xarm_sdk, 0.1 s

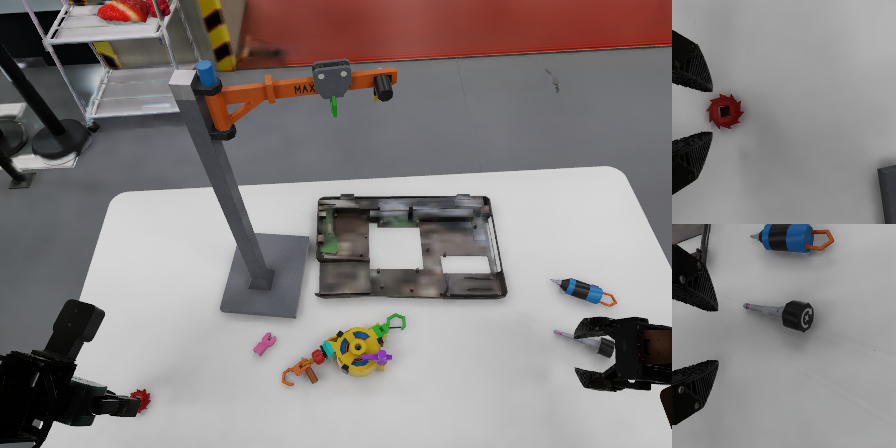R 407 -362 65, 31 23 -92, -95 15 -28, 48. L 336 398 56, 21 -6 -98, -27 -96 0, 39. Camera 144 -2 845, 56 5 -82, 1 -100 -5
right.set_servo_cartesian([407.2, -361.7, 64.8, -162.9, 15.4, -94.6])
right.set_gripper_position(429)
left.set_servo_cartesian([336.5, 398.0, 56.1, 179.8, -12.6, -15.5])
left.set_gripper_position(345)

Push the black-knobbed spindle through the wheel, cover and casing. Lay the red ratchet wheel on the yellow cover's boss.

right.set_servo_cartesian([414.0, -384.3, 65.6, -165.9, 17.4, -99.0])
right.set_gripper_position(433)
left.set_gripper_position(359)
